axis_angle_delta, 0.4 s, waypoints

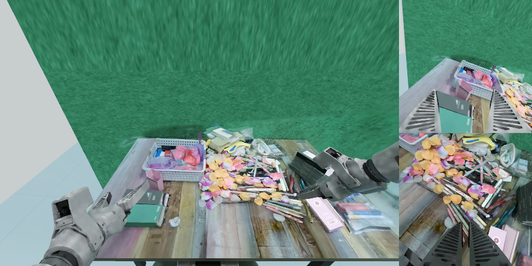R 260 -346 128, 38 21 -90, 54 -84 3, 13. L 207 256 214, 92 -1 -39, 12 -95 30, 119. Base. Camera -117 25 638, 84 1 -54, 1 -100 0

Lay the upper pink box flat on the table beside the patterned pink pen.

right position: -0.9 -5.6 -1.8; rotation: -0.58 -0.56 -0.59 23.5; gripper: 6.6
left position: 0.0 0.0 0.0
base: 0.0 0.0 0.0
